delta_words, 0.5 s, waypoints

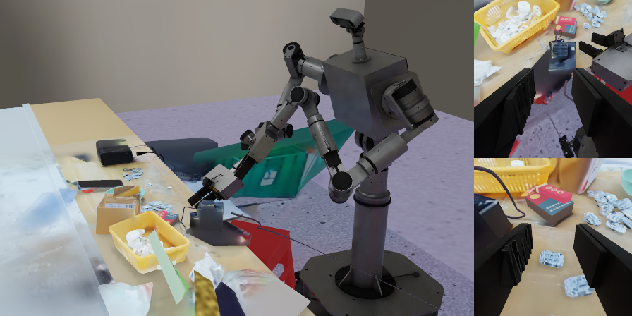R -140 785 1695, -75 50 -42, -48 0 87, 44. L 12 614 1564, -56 82 5, 9 0 100, 38. Camera 831, 0 34 94, 100 0 0

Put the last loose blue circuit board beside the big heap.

R left 1 down 28 near 1 tipleft 1 close 1 L left 1 up 1 away 2 tipaway 0 close 1
